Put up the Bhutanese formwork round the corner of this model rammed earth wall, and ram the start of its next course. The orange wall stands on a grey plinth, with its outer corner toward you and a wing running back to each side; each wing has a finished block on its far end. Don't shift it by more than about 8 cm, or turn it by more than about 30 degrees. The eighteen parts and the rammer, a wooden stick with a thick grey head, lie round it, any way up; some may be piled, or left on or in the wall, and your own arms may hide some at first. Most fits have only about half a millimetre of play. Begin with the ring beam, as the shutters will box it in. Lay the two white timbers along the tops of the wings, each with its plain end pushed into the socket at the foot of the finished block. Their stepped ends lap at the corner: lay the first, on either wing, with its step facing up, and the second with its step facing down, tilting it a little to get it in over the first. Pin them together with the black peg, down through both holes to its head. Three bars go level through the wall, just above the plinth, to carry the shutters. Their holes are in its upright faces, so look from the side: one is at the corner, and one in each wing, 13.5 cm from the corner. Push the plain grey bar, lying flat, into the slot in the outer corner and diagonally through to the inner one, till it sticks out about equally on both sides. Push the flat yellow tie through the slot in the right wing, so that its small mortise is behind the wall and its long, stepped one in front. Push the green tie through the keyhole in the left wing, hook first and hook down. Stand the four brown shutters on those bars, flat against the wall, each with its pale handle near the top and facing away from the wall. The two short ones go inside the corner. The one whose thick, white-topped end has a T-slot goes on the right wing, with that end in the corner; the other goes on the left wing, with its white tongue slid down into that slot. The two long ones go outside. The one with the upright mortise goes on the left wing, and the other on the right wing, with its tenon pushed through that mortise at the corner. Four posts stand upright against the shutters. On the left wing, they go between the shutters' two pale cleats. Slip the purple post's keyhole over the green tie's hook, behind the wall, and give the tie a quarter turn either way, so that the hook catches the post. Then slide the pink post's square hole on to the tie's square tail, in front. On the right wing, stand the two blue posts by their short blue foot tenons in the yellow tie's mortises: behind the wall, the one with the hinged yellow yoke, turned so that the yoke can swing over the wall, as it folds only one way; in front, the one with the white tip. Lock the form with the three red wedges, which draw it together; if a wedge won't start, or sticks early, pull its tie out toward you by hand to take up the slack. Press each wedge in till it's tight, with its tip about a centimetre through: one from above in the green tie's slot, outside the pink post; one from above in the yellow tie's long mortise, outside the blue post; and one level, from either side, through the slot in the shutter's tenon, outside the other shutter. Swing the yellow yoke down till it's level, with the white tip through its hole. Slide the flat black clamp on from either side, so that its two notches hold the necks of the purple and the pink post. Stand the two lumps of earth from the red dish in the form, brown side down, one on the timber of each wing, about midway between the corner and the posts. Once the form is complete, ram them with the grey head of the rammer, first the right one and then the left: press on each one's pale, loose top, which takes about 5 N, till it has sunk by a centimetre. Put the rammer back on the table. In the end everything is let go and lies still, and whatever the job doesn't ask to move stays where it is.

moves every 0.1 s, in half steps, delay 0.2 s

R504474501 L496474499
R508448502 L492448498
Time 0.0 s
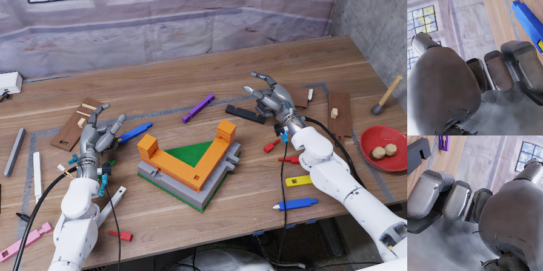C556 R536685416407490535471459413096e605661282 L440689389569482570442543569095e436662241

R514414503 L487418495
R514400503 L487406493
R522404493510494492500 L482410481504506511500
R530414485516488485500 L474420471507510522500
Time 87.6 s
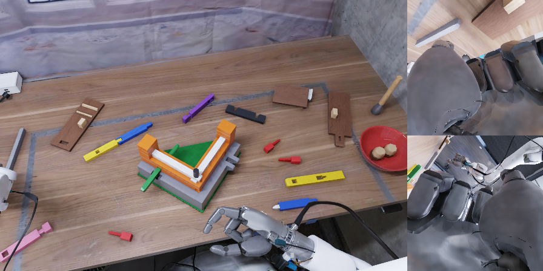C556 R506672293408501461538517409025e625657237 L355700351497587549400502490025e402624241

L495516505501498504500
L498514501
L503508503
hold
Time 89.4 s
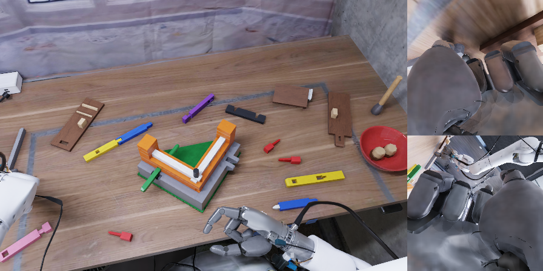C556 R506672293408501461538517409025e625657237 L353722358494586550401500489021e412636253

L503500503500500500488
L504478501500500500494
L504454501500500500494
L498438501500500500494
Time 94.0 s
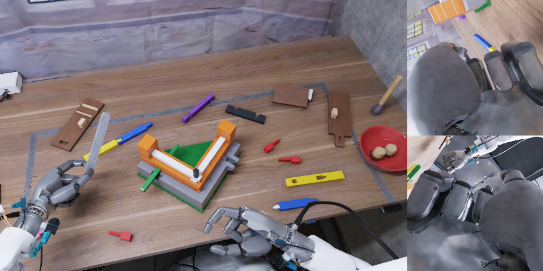C556 R506672293408501461538517409025e625657237 L430690345584513552449549571009e406629209

L572506463488504483494
L547508474492502490494e510508476
L545508474490500489494e513508470
L552504469487494485494
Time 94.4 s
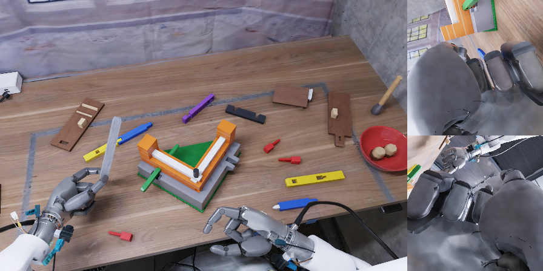C556 R506672293408501461538517409025e625657237 L440691340586508550455558568009e406628206

L569504461483496484494
L549508468488500489494
L547508468488498491494e511500472
L551508465482492490494e514502466
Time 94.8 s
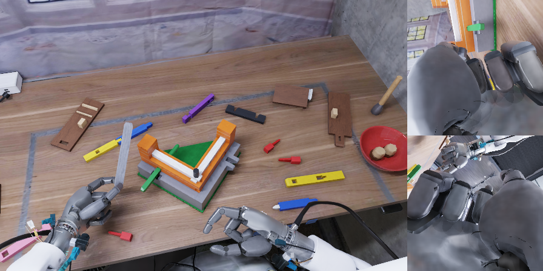C556 R506672293408501461538517409025e625657237 L450692334585504552459568561009e408627201

L565504458480492487494
L566506454478492487494
L565508451477492486494
L559506456480494489494e515504473
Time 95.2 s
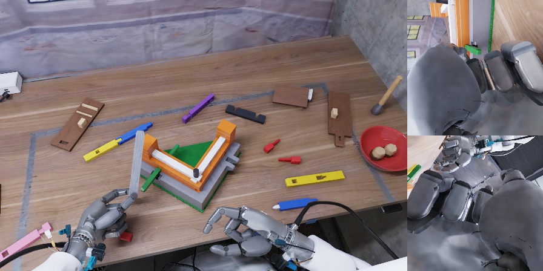C556 R506672293408501461538517409025e625657237 L460693328583505556462578550009e409627196

L559506456480496487494e517510473
L559506458479494483494
L555506459481494485494
L555506457481496485494
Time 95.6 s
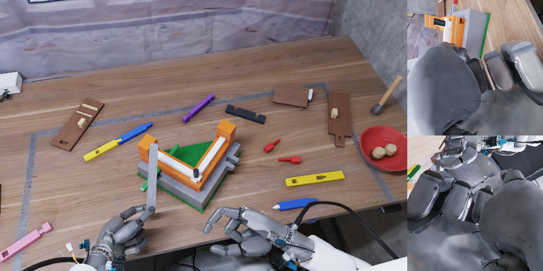C556 R506672293408501461538517409025e625657237 L472695319580506559467588535009e411627192

L560510454479496485494
L555510459481496485494
L557508460481494485494
L557510458479492485494
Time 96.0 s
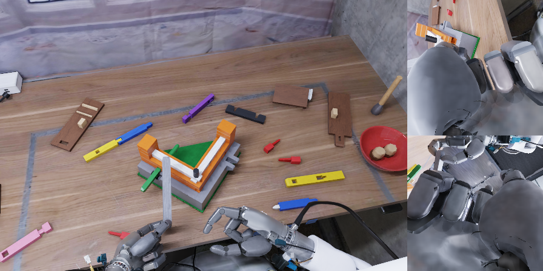C556 R506672293408501461538517409025e625657237 L482697310579507561475595521009e413628190

L556508462481494483494
L553510465481494483494
L555512466481494483494
L552510471485494486494
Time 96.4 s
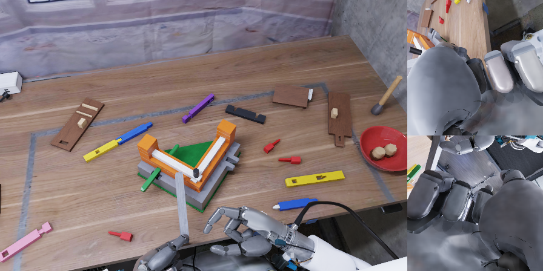C556 R506672293408501461538517409025e625657237 L493700302577508564485599505009e416631187

L544510478487494487494
L539510484489494487494
L534508487490496489494
L527508490492496492494
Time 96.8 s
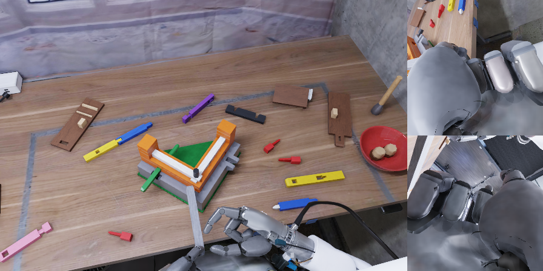C556 R506672293408501461538517409025e625657237 L502703296575508566494600494009e420635185

L515506495495496495494
L512508501497498497494
L509510506497498497494
L511508507497498497494
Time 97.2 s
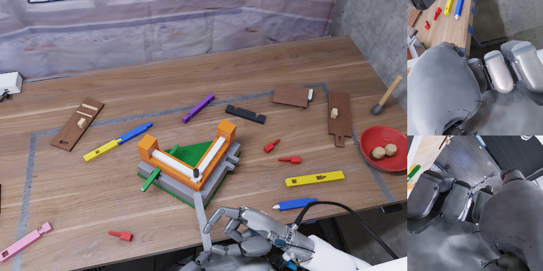C556 R506672293408501461538517409025e625657237 L507704294574508567499599488009e422638185

L511508507497498497494
L513510505497498495494
L511510505
L507506504
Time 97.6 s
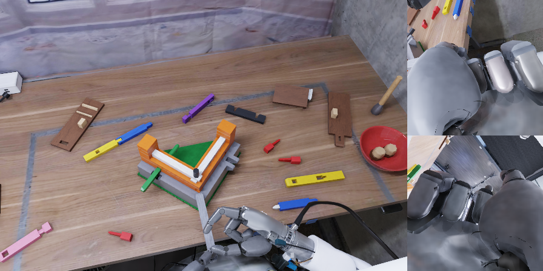C556 R506672293408501461538517409025e625657237 L509706295573509568501599486009e424641185

L503502503
hold
hold
hold
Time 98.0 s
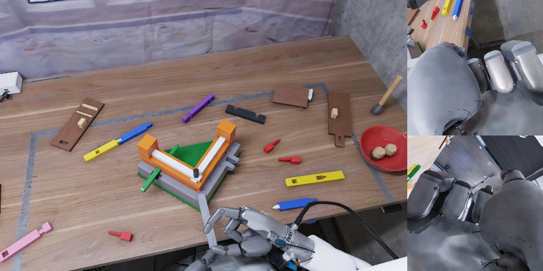C556 R506672293408501461538517409025e625657237 L510706295573508568503599485009e425643186

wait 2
L498502510
L495502519500498502494
L495500523
L497498522
L496498518
L496498518
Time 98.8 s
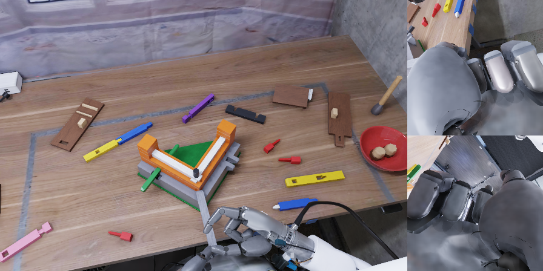C556 R506672293408501461538517409025e625657237 L510707298572509569502599485009e426645188

L496500516
L496500516
L497500512
L499500506
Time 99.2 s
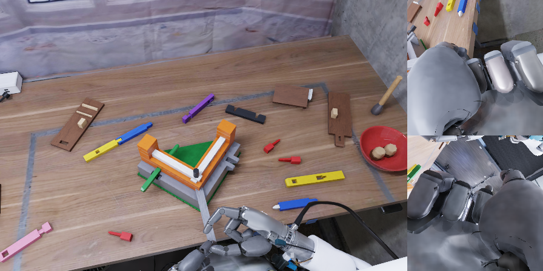C556 R506672293408501461538517409025e625657237 L509707301572509569502599485009e426646190

hold
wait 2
L498500510
L495500519
L492498527
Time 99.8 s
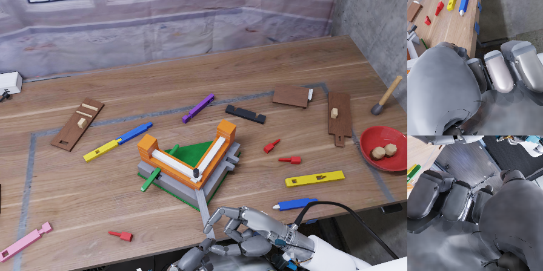C556 R506672293408501461538517409025e625657237 L509707302572509569502599485009e426647191

L491498531
L491500531
L493500529
L495500523
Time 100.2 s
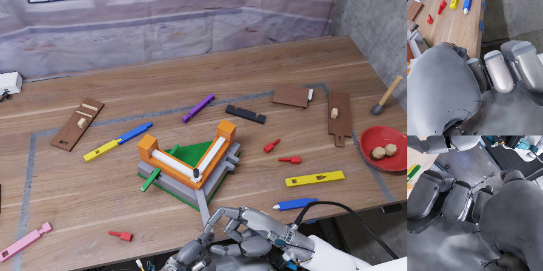C556 R506672293408501461538517409025e625657237 L507707307572509568502599485009e426649194

L495498513e488498518
L495498511e486494517
L495500513
L494500517
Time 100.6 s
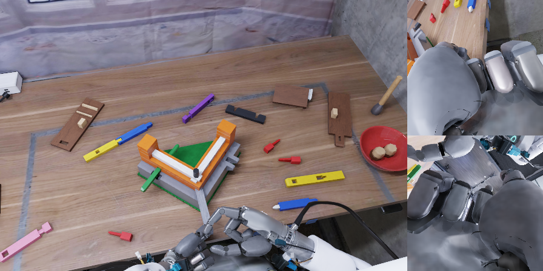C556 R506672293408501461538517409025e625657237 L507707311572509569502599485009e426650198

L494500517
L497500512
L499498506
Le490494506
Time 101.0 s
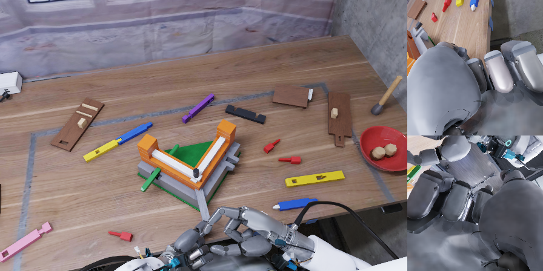C556 R506672293408501461538517409025e625657237 L506707313572509568502599485009e424650200

Le491494504
hold
hold
hold
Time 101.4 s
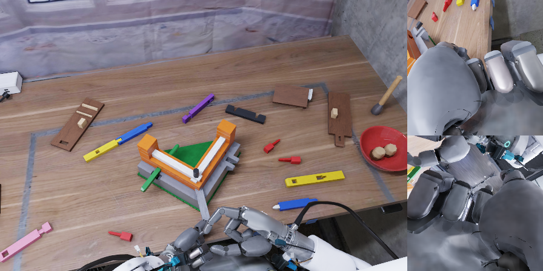C556 R506672293408501461538517409025e625657237 L506707314572509569502599485009e424650202

L497500512
L495498523
L492498535
L491500537
L492500535
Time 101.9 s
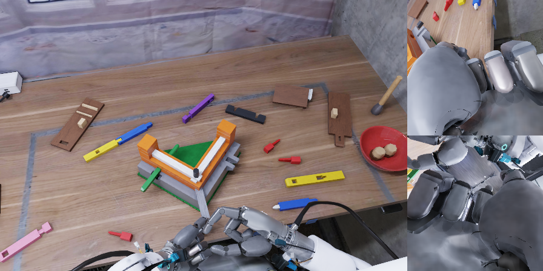C556 R506672293408501461538517409025e625657237 L505707316572509568502599485009e424651203

L495498523e488496526
L496498518e484492523
L494500517
L493500519
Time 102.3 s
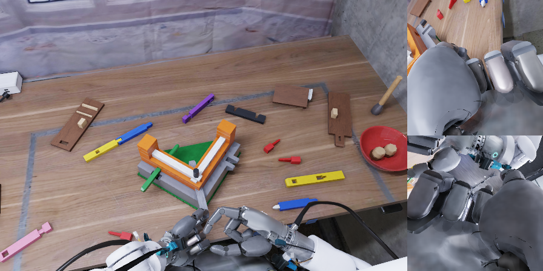C556 R506672293408501461538517409025e625657237 L504707321572509569502599485009e423652208

L496500518
L496498518
L496498518e489494520
L497500512e488492516
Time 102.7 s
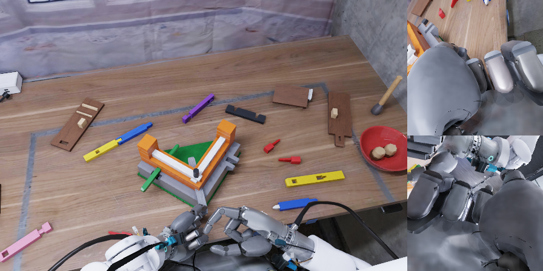C556 R506672293408501461538517409025e625657237 L503707324572509568502599485009e422652211

L497500505
L499500504
L500500502
hold
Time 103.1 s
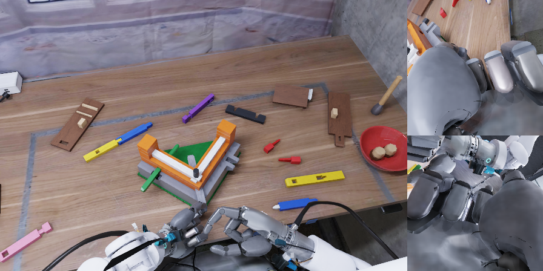C556 R506672293408501461538517409025e625657237 L503707326572509568502599485009e421651213

hold
L500500502500498500514
L500498502500498500510
L500498500500500500505
L500500498
hold
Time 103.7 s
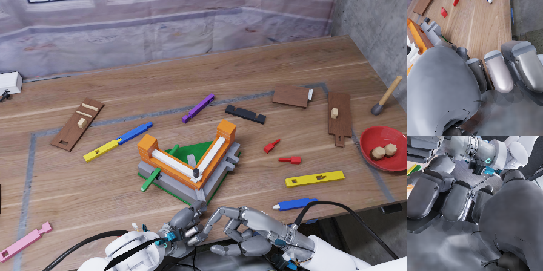C556 R506672293408501461538517409025e625657237 L503707326572509569502599485015e421651213

hold
L499500498500500500516
L497500493500500500516
L491500486500500500508
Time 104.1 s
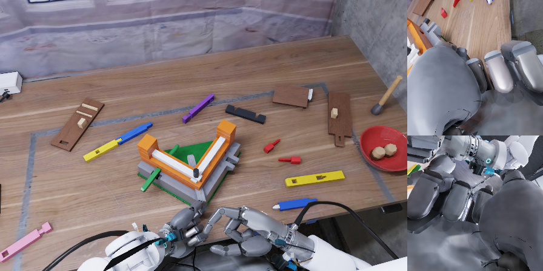C556 R506672293408501461538517409025e625657237 L503707326572509569502599485018e421651213

L484500480
L479500475
L479500475e470464487
L481502477e471464491
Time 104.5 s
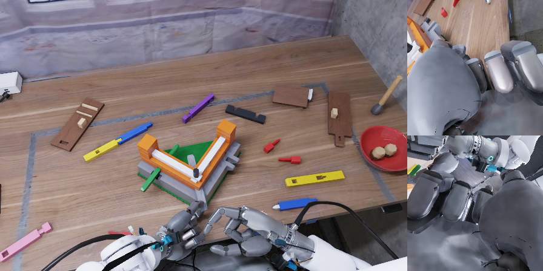C556 R506672293408501461538517409025e625657237 L501706324572508569502599486029e419649211

L488504483
L491504486
L493500488
L491500488
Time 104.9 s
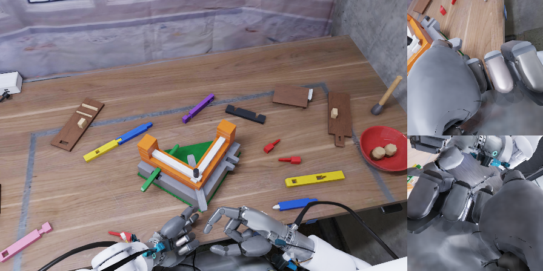C556 R506672293408501461538517409025e625657237 L497706320572509569502599486029e415643209

L491500486
L489500485
L493502488
L496502493
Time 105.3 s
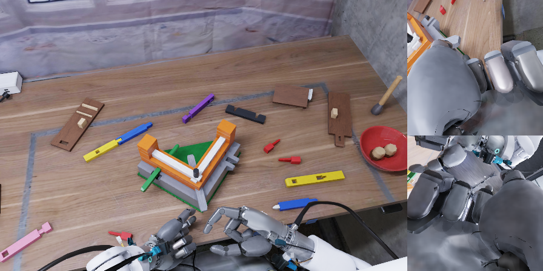C556 R506672293408501461538517409025e625657237 L495706318572509569502599486029e413641208

Le493492504
hold
hold
hold
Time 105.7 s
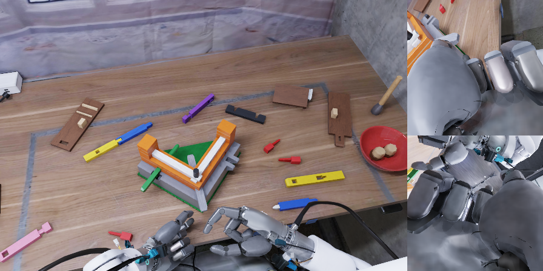C556 R506672293408501461538517409025e625657237 L494706317572509569502599485029e412639207

hold
R515512516502502492500 L503474503
R532522530504504482500 L506448508504502501500
R544530541504504476512 L506430520510504502494
R548532540503504478512 L507428524510504502494
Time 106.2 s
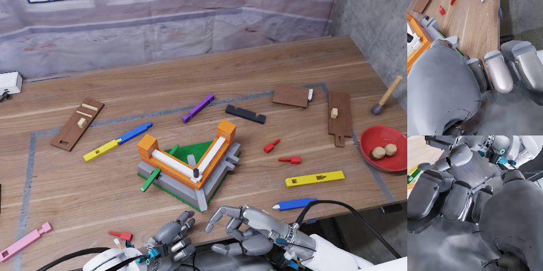C556 R508674295407504462538516409025e626656237 L495703317572509569502599485029e411638208

R543532535505504481506 L507436524510502502500
R545532535503504480500 L508436529512504501500
R549534536503504480500 L512436529512506501500
R552532539503504478500 L513432534514506503500
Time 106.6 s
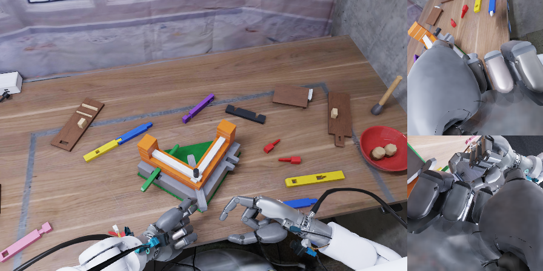C556 R517680303408519465537512408034e633651240 L497690321574505567501600491026e409636210

R533522524501502486500 L507454524508502502500
R535518525503502488500 L511452525510504500500e489490528
R544524531502504484500 L514444530512506503500e488490534
R558532542503506478500 L516434537516506504500
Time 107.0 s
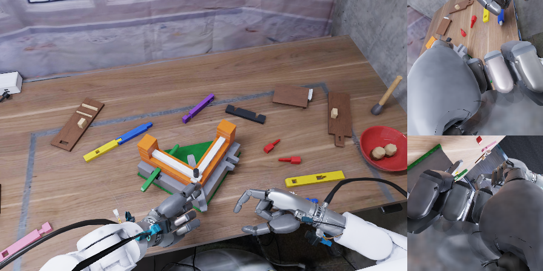C556 R525686309410530468536510407034e638646242 L500679326576501565500600498026e409636214

R537520525501504486500 L511456525512504503500
R540516524501502488500 L515456524512506501500
R550522530502504484500 L520448529512506503500e494496542
R562526543503506480500 L521436540516506504500e494494552
